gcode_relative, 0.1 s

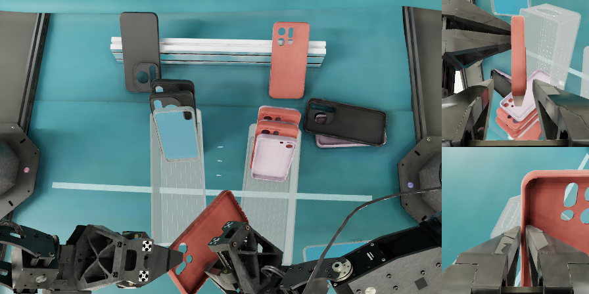R -174 -11 215, 1 69 -72, 71 50 49, 2. L -159 54 269, -1 -74 -68, 2 68 -74, 33. Camera -158 -31 790, 28 3 -96, 4 -100 -2

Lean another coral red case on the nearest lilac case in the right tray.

T1 G91 G1 X0.0 Y0.0 Z0.0 A0.0 B0.0 C0.0 S0.0
T2 G91 G1 X0.0 Y-0.7 Z-0.7 A0.0 B0.0 C0.0 S33.5
